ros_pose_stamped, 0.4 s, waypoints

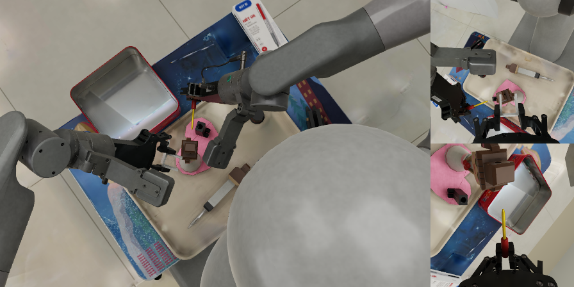R 342 -46 205, 39 34 -86, 55 66 51, 9. L 256 76 317, -33 -51 -79, -53 80 -30, 26. Camera 107 74 1241, 13 -9 -99, -59 -81 0
right_pose: {position: {x: 0.3416, y: -0.0458, z: 0.2052}, orientation: {x: 0.340, y: 0.902, z: 0.234, w: 0.127}}
right_gripper: {position: 0.0090}
left_pose: {position: {x: 0.2564, y: 0.0760, z: 0.3171}, orientation: {x: 0.230, y: -0.918, z: 0.221, w: 0.237}}
left_gripper: {position: 0.0258}

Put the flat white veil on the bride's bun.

right_pose: {position: {x: 0.3372, y: -0.0400, z: 0.1999}, orientation: {x: 0.333, y: 0.905, z: 0.232, w: 0.129}}
right_gripper: {position: 0.0029}
left_pose: {position: {x: 0.2716, y: 0.0591, z: 0.2671}, orientation: {x: 0.338, y: -0.875, z: 0.182, w: 0.293}}
left_gripper: {position: 0.0199}
